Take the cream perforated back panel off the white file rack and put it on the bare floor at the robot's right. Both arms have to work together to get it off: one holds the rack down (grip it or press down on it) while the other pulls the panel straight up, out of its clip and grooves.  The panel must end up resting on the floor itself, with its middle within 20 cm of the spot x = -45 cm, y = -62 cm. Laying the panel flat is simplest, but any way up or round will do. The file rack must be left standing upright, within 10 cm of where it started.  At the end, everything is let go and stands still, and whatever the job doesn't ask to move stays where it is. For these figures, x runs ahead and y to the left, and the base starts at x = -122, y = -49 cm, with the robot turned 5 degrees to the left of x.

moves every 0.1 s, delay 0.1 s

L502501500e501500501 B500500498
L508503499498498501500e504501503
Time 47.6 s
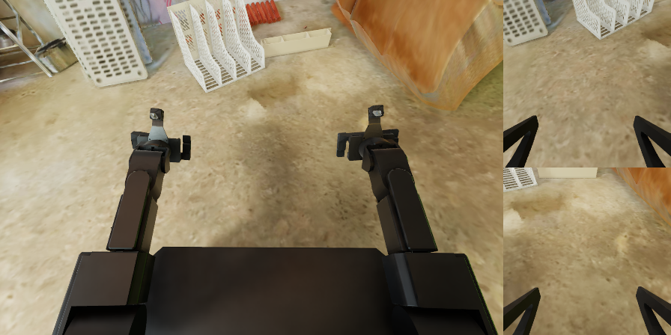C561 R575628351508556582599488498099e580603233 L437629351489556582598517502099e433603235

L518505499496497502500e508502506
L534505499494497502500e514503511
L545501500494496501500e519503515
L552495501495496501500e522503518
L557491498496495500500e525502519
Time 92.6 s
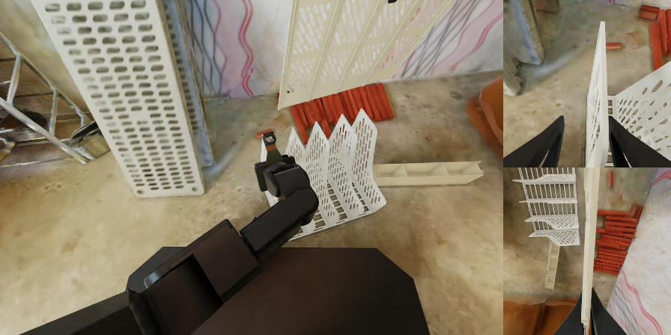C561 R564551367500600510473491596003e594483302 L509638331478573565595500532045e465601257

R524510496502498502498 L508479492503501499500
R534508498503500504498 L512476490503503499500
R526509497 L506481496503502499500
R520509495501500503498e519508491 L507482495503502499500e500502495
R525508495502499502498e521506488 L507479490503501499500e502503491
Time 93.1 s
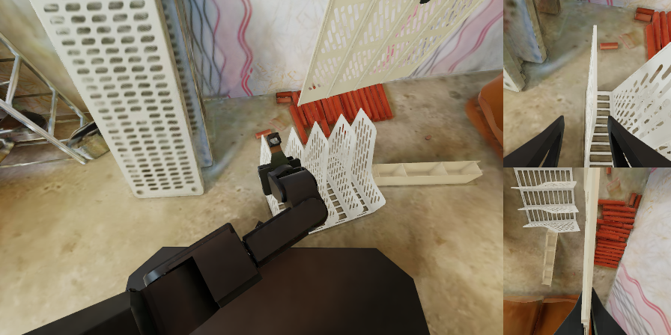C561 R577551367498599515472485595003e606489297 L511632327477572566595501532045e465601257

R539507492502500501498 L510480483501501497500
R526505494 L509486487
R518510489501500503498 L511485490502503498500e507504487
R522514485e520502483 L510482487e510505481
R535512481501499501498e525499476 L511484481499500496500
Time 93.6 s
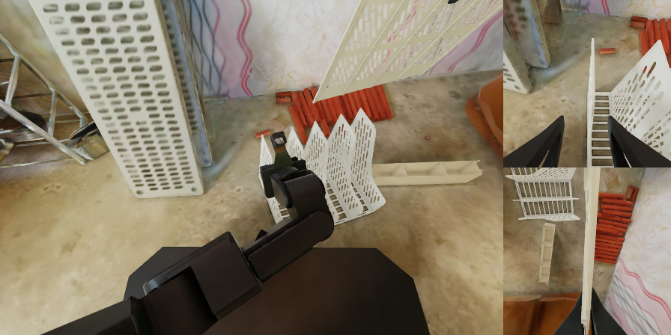C561 R589551365494598519473480594003e616492291 L512625322477570568595502531045e465602254

R529509485 L510485490501500497500
R520503483 L507489499501500497500
R519504479 L505492501e508502491
R528506473e521493472 L504493501e507502490
R521504481e512488480 L504494498502499497500
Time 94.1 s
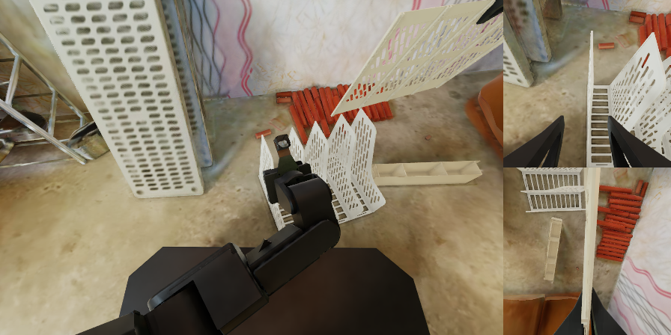C561 R603555355492598520474479594003e626492280 L513623318478572566595501531045e468603249

R520504479499499496498 L504493500
R517508474499497498498 L505494501
R524510468 L504496500
R518508477499499499498e511495480 L503498500
R515507478e508493482
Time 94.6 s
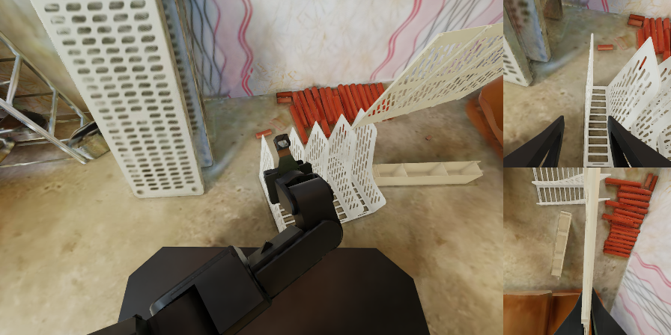C561 R613557345494598519473480594003e632490270 L514621318479571567595499532045e468603247

R517505475498498498498
R523509468
R518509476
R514509476498498499498
R515508475498497498498
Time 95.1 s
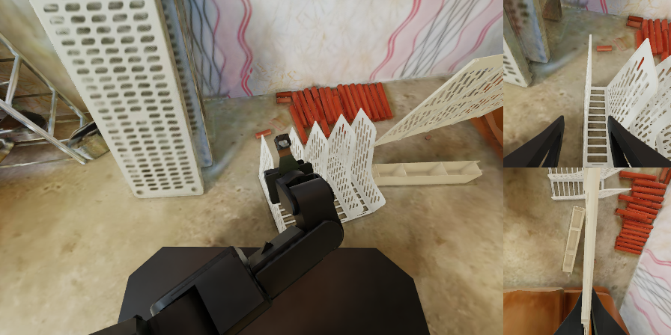C561 R622560334495598517472482594003e638490259 L514621318479571567595498532045e469603247

R520510468
R515510476
R512510476498498499498
R513511474497497498498
R516514467496498499498
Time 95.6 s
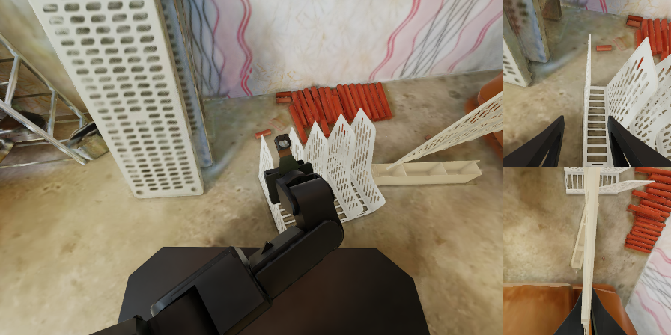C561 R630563322496599514471485594003e642492250 L514621318479571567595498532045e469603247

R511513476497499499498
R508513476496499499498
R508515472495497498498
R514518466495498497498
R507515474496499499498
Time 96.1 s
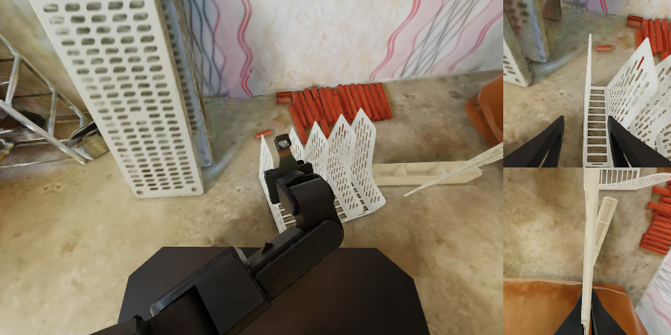C561 R637568311499600508469492595003e644495242 L514621318479571567595498532045e469603247

R505515476495498499498e505514486
R505517474494496498498e505515487
R505527464492498498498
R503521471493498498498
R502521474493497498498
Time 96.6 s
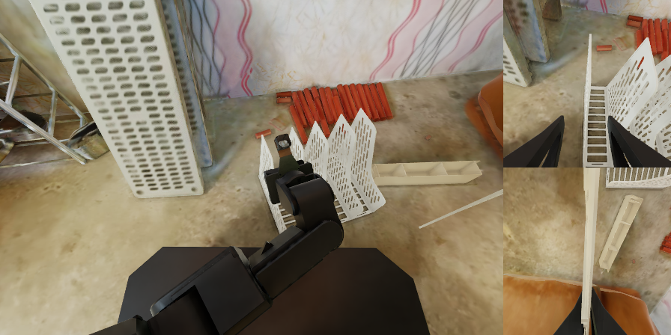C561 R642575299502600500469500595003e647501234 L514621318479571567595498532045e469603247

R503525470491497496498
R504531461489498496498
R503523470492498498498
R500522472491498498498
R499526470490497496498
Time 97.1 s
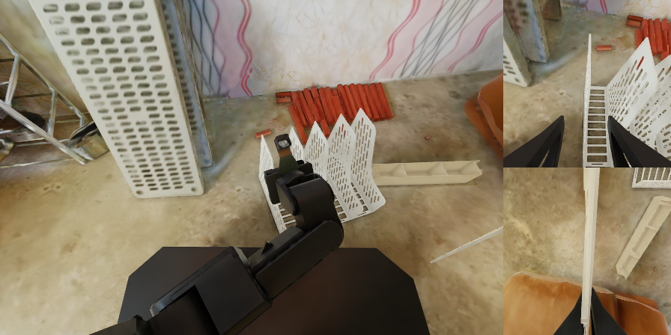C561 R644582289507599491467511594003e647503232 L514621318479571567595498532045e469603247

R497532462487497497498
R496523471490498499498
R496522473491498498498
R497526470489497496498
R496531463486497497498
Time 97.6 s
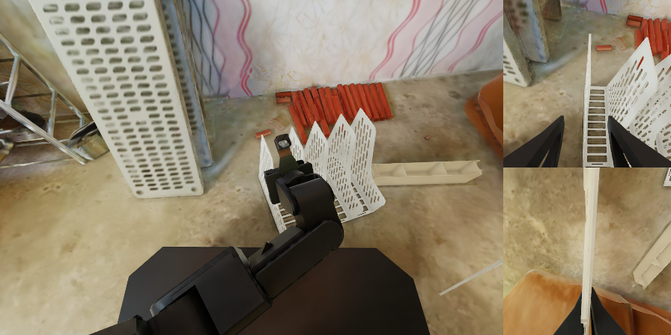C561 R645594277514596477467527590003e647504234 L514621318479571567595498532045e469603247

R496521474490497498498e500509507
R499520475491498497498e500511507
R499525473491498496498
R496528468488499497498
R501519478491499497498
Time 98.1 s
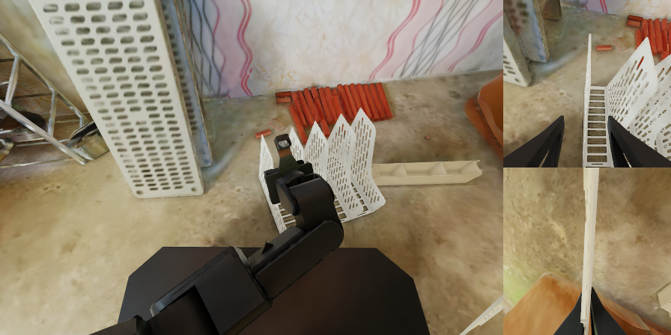C561 R643605264520590462466543584003e647508240 L514621318479571567595498532045e469603247

R503519476491499497498
R503524471490499496498
R501529461486499496498
R503519471489499496498
R503519472490499496498
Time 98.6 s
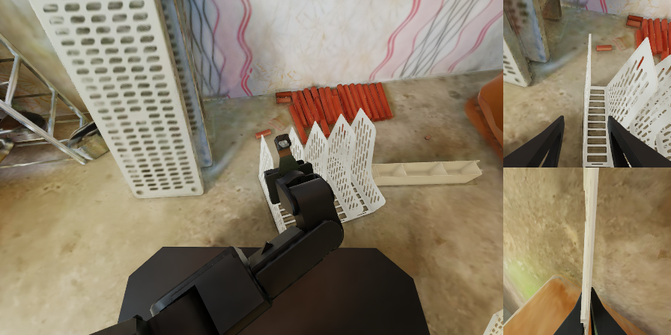C561 R642614256525584453466553578003e645512247 L514621318479571567595498532045e469603247

R503524469489499496498
R502528461486499495498
R504518470490500496498
R505518471490499496498
R505522468489498495498e494528509
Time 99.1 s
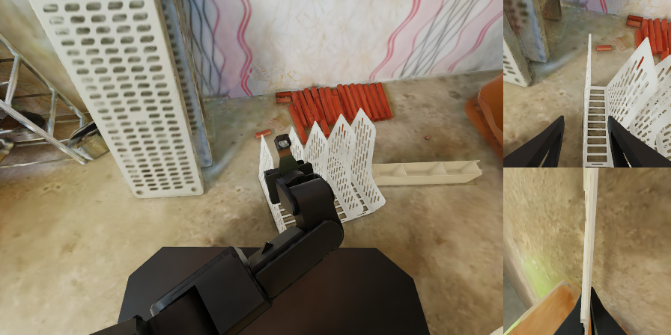C561 R642623247530576443469565570003e643520255 L514621318479571567595498532045e469603247

R501527459485499495498e491537513
R501518471491500497498
R504517478493499496498
R505522472490499495498
R501527462486499496498
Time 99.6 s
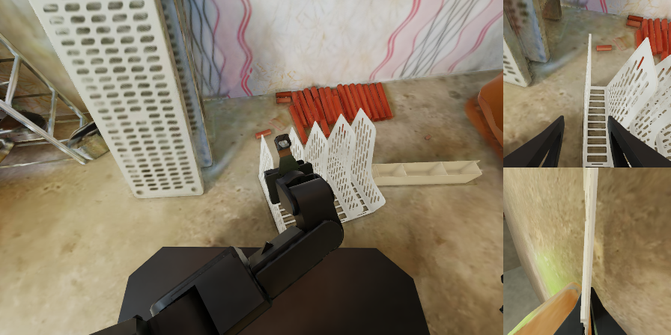C561 R643633236537565434472576559003e639532261 L514621318479571567595498532045e469603247

R502517470490499496498
R505516470491500496498
R507522468490500495498
R505524467489498495498
R503525470491498495498e482540496
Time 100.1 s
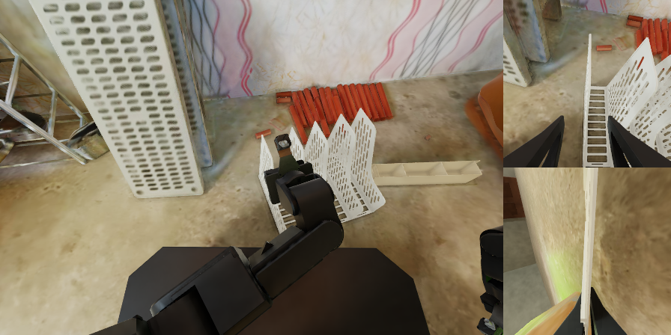C561 R640646225540552425475585546003e630550266 L514621318479571567595498532045e469603247

R507525471491499495498e481541493
R505530470491500495498
R502531475492499495498
R505519483495498496498
R510513479495498495498
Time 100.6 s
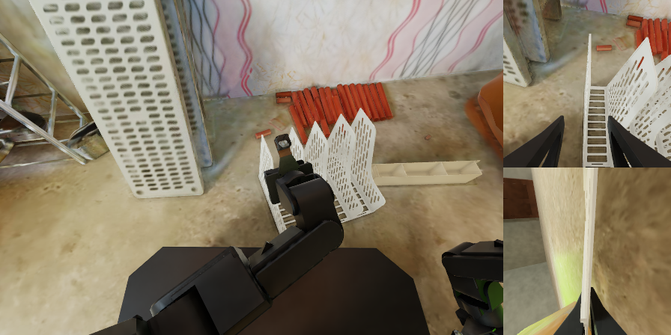C561 R638659218541544420479590538003e619567267 L514621318479571567595498532045e469603247

R513512477494499495498
R509516476493497496498
R504510481495497498498e487522485
R508506484496498497498e492516484
R507505481497502497498
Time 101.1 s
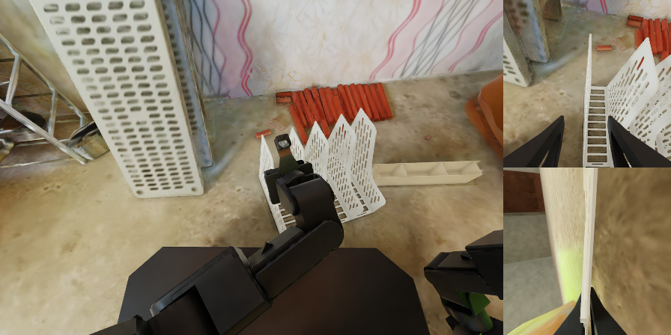C561 R639667214543538418482592533003e609579265 L514621318479571567595498532045e469603247

R507507483496499497498
R503507484496499498498
R505505484496497498498
R506504483496498498498
R506504483496498498498e491514484
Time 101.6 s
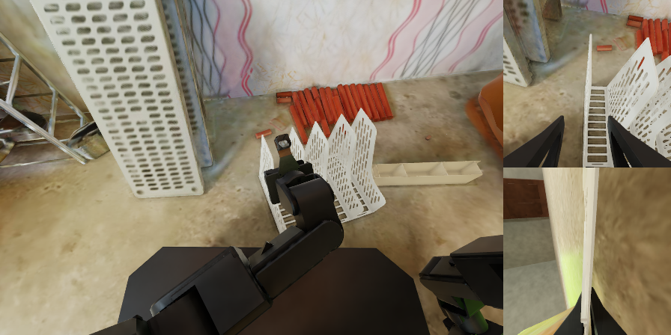C561 R640670212543535417485594531003e603584263 L514621318479571567595498532045e469603247

R505504484496498498498e492514483
R501503483
R502501487
R502499489
R502499488
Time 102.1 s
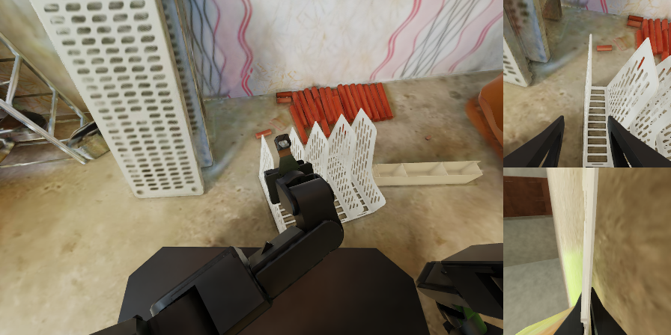C561 R641671211545532417486595529003e601587260 L514621318479571567595498532045e469603247

R502499488
R502499488
R502499490
R502499494
R502500498
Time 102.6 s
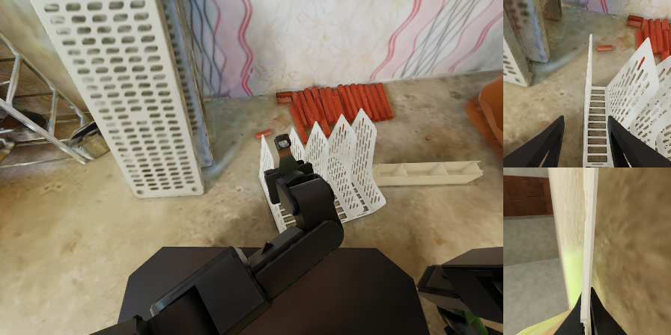C561 R641672208545531417485595528003e601588259 L514621318479571567595498532045e469603247

hold
hold
hold
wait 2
R500500500500499500540
R499500500500500500540
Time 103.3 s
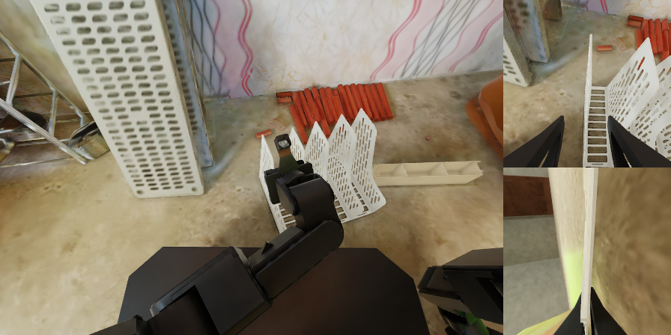C561 R641672208546531417486595528008e601588259 L514621318479571567595498532045e469603247

R498500499500501501540
R499500500500500501540
R499500500500500501540
R499500500500500501540
R499500500500500501523
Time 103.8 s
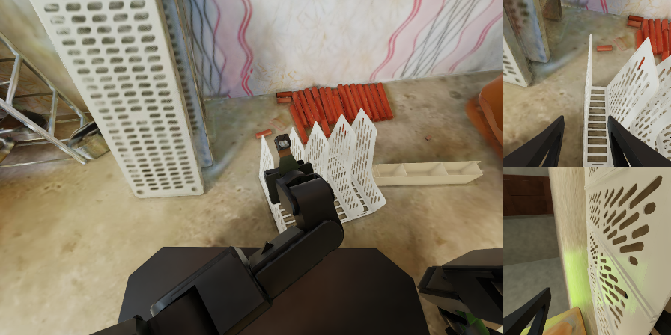C561 R641671208546531417485595528091e601588259 L514621318479571567595498532045e469603247

R499500500500500500509
hold
hold
hold
R494499513
R487498525
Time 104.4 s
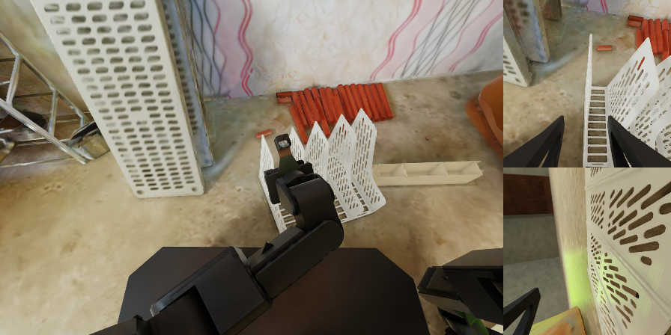C561 R641671208546530416486595527099e601587259 L514621318479571567595498532045e469603247

R483491531
R482484536502499502500
R486470521502502503500
R496458509502501502500
R496474502502503504500
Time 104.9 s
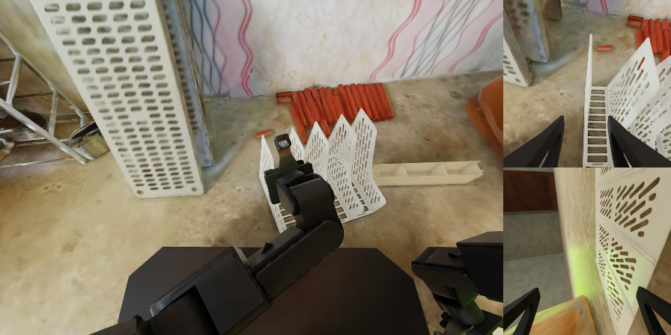C561 R637657217548528417488596526099e611578263 L514621318479571567595498532045e469603247

R494495503502502504500
R490506504
R492505504
R496503503
R497502503
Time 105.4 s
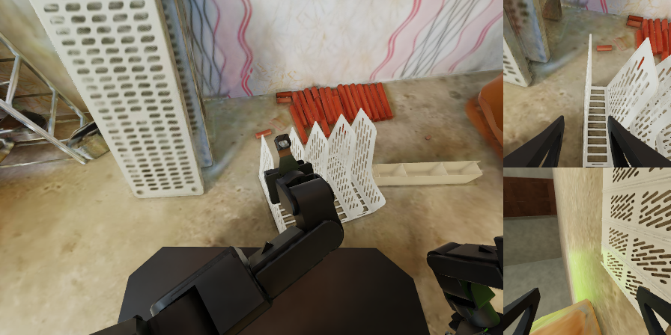C561 R636655217545531416486595527099e619572261 L514621318479571567595498532045e469603247

R497502504
R498501503
R499501503
R499501503
R500500502
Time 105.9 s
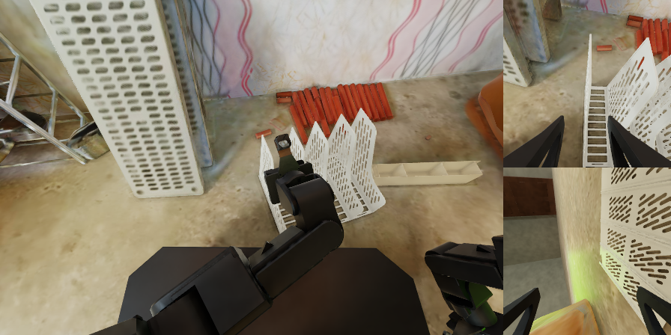C561 R635656218545531416485595528099e618572261 L514621318479571567595498532045e469603247

hold
hold
hold
hold
hold
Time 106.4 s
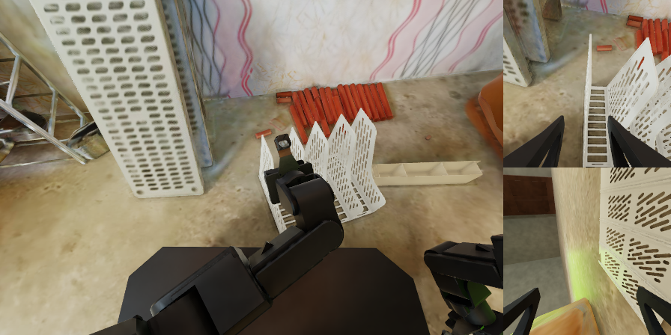C561 R635656218546531417485595528099e618572261 L514621318479571567595498532045e469603247

hold
hold
hold
hold
hold
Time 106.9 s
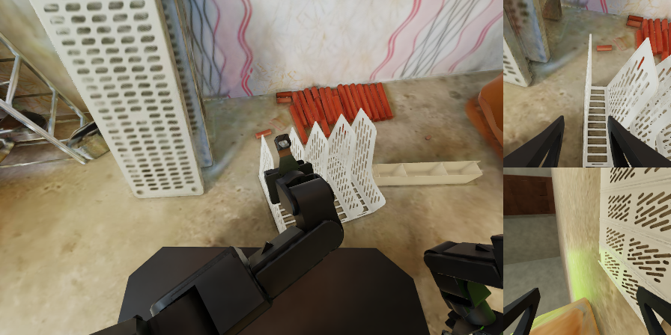C561 R636656218546531417485595528099e618572261 L514621318479571567595498532045e469603247

hold
hold
hold
hold
hold
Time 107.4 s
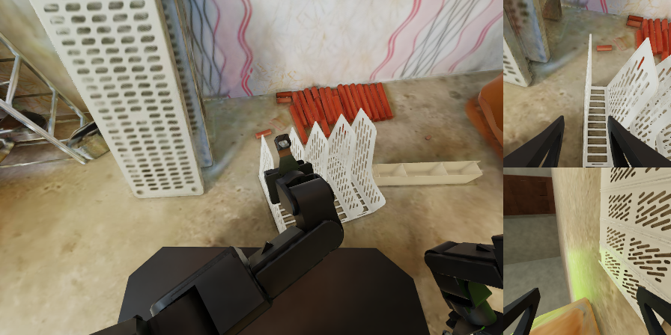C561 R636656218546531417485595528099e618572261 L514621318479571567595498532045e469603247

done
